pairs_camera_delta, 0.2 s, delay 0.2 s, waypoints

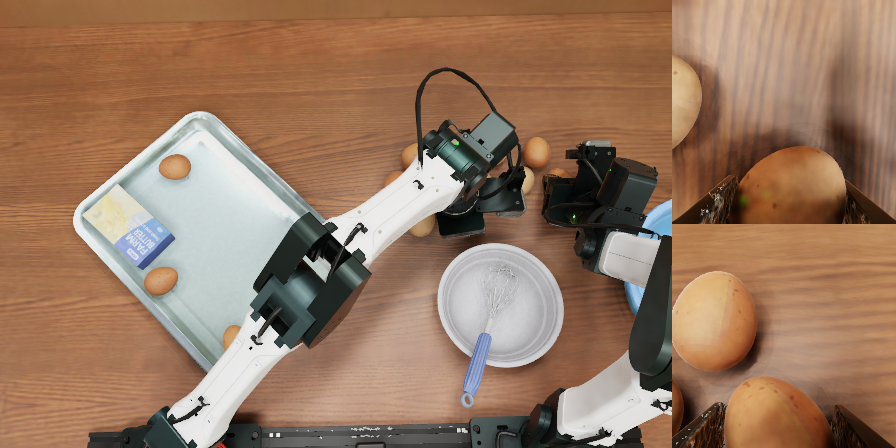R 377 -69 949, 0 -46 89, 100 1 1, 46. L 204 -8 928, 28 31 91, 8 94 -34, 47. Camera 898, -1 -34 -94

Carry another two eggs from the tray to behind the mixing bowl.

R: position x=+0 y=-4 z=+0 rotation rx=+1.0 ry=+0.5 rz=+0.2 grip=-5 | L: position x=+2 y=-2 z=+2 rotation rx=+0.0 ry=+1.4 rz=+0.3 grip=-4
